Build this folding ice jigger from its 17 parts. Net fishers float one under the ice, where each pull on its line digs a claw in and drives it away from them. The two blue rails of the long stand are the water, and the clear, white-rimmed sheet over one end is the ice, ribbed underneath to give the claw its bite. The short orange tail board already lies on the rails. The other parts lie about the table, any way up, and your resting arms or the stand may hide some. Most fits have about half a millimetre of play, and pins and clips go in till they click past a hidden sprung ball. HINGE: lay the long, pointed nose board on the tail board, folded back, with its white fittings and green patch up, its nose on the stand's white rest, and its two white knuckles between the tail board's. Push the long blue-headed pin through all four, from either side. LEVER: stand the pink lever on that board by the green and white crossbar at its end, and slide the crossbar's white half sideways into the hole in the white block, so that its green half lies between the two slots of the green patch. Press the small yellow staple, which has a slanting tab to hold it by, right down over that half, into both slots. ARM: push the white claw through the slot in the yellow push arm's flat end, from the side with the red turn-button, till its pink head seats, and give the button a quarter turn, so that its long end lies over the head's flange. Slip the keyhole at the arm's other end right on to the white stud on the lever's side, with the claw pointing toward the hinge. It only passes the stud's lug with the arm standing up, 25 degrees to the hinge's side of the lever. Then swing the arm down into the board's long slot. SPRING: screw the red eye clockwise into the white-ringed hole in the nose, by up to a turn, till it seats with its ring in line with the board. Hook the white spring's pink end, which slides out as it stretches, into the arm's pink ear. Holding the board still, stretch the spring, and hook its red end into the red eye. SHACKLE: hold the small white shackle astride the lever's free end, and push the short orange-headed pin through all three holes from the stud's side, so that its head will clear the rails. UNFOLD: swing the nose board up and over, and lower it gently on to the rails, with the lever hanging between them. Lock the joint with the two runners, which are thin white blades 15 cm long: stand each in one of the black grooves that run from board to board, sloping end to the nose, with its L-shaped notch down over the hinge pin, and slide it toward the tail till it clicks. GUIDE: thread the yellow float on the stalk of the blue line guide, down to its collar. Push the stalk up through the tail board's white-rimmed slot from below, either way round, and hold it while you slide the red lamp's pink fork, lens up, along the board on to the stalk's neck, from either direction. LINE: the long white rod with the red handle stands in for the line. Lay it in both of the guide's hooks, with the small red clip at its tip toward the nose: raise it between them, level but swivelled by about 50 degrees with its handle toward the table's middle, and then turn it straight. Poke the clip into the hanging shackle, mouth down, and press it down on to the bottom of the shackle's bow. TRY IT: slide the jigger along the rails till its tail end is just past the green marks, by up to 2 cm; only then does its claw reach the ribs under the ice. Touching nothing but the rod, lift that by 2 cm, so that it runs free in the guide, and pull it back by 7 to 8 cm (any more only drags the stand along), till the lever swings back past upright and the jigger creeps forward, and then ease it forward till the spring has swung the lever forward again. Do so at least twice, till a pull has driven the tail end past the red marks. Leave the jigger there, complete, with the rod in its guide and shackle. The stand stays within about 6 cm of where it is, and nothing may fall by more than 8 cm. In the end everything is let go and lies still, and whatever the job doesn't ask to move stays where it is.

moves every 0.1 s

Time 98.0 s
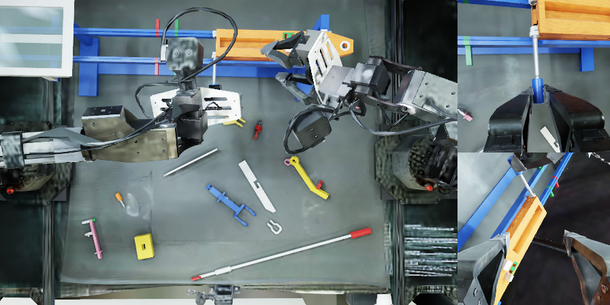C588 R518646292427561531455423545060 L494666285523584549597475497011

L497497501
L498497498
L498497496
L499497495
L499497495
L498497496
L498497496
